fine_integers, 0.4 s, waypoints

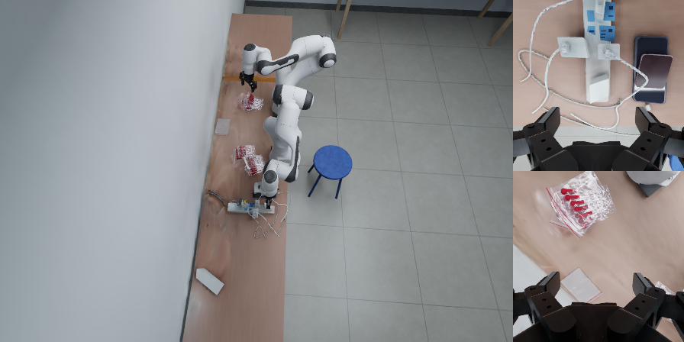R 247 -141 313, 6 7 -100, -76 65 0, 85. L 60 625 188, -1 0 -100, 0 -100 0, 85. Camera 86 1319 1936, 3 -45 -89, -100 -7 0
24706,-14126,31291,-12799,27771,561,8497,5993,62455,18768,-31396,41,79,8495

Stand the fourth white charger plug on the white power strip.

done
